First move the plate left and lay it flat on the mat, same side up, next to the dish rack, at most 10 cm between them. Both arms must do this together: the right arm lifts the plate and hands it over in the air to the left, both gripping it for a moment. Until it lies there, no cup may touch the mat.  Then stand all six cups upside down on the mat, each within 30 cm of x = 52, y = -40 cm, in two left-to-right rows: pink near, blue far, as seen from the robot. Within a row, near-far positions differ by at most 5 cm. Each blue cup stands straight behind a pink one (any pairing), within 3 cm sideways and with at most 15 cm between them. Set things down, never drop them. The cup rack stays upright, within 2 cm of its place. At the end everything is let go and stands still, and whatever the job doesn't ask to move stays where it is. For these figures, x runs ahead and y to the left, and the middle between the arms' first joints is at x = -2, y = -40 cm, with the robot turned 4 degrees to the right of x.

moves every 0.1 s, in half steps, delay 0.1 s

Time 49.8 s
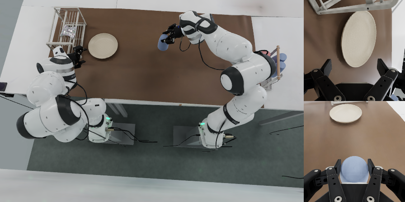C573 R519750443426565517522499598059e597659330 L389761419539565565533424556087e405659285

R441554534500500498490
R445552531
R458550526
R472544521
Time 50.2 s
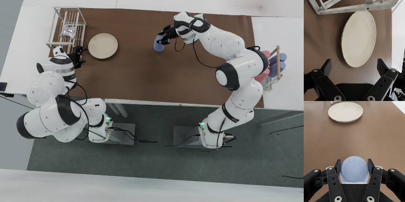C573 R512757446426565515520501598059e594663337 L389761419539565565533424556087e405659285

R483538516
R489532513
R489528511506500497490
R489522509506500497490
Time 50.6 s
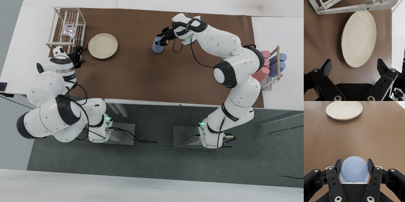C573 R510762447426565515521502598059e593665340 L389761419539565565533424556087e405659285

R489524509506500497490
R489524509
R489526509
R489522509
